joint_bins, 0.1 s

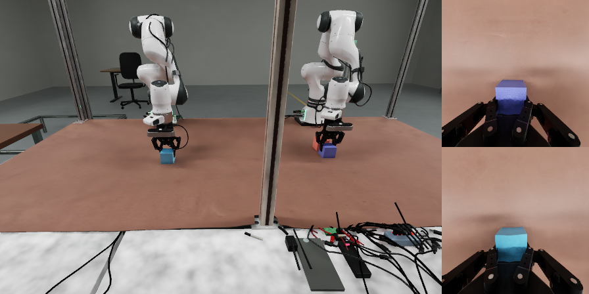R joints 10 25 3 -127 -1 152 14, 529 -393 28, 0 0 -100, 1 -100 0, 54. L joints -7 20 -7 -137 7 157 -21, 483 414 31, 0 0 -100, 1 -100 0, 54. Camera 1584 -143 537, -91 1 -40, 1 100 0

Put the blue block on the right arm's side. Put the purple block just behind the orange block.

128 128 128 128 128 128 128 58 128 128 128 127 128 129 129 62
